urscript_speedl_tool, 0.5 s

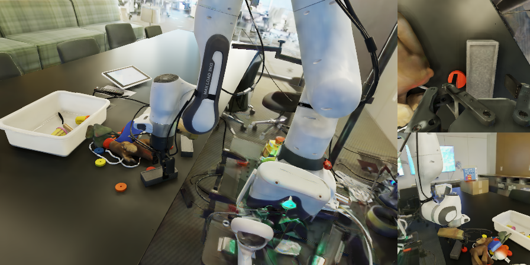R -59 569 635, 0 100 -1, 54 0 -84, 78. Camera 604, 7 52 85, 99 -14 0

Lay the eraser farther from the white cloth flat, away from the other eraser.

speedl(in_tool([0.000, 0.001, 0.015, 0.00, 0.00, -0.01]), a=5)
rq_move(139)
